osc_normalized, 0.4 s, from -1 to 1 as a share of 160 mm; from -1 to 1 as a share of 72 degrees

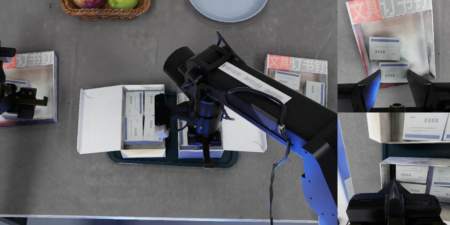R 261 -72 44, -21 1 -98, 98 3 -21, 0. L 343 309 27, 19 -2 -98, -8 -100 0, 48. Camera 2 -6 858, 37 0 -93, 1 -100 0

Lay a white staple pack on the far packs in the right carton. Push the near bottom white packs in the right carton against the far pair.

[0.063, 0.003, -0.019, 0.001, -0.002, -0.001, 1.00, 0.000, 0.000, 0.000, 0.000, 0.000, 0.000, 0.08]
